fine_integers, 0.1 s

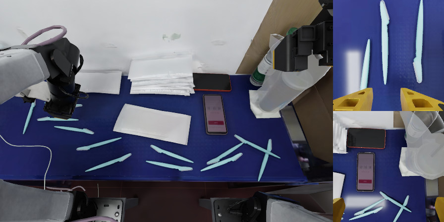R 283 -271 300, 47 1 -88, 2 -100 0, 94. L 293 332 83, 2 47 -88, 100 -3 0, 27. Camera 52 -1 541, 45 1 -89, 0 -100 -1
28299,-27136,29984,-30424,-223,-7579,9400,29307,33167,8324,-19832,-19207,-4962,2689

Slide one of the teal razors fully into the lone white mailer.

28300,-27136,29987,-30423,-224,-7581,9400,29038,34213,7449,-19344,-19014,-5121,2594
